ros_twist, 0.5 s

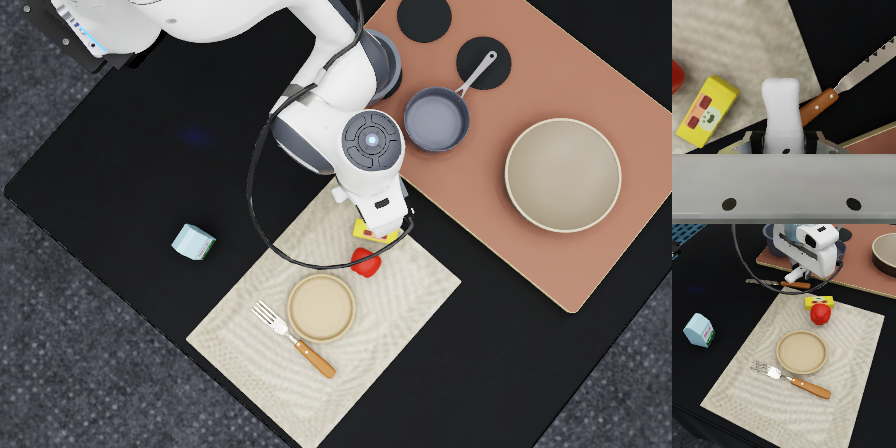R 564 33 74, 0 0 -100, -90 44 0, 33. Camera 625 -98 880, -6 6 -100, 77 64 -1

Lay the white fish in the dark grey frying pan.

twist: {linear: {x: 0.024, y: 0.144, z: 0.009}, angular: {x: 0.00, y: 0.00, z: -0.27}}
gripper: {position: 0.000}
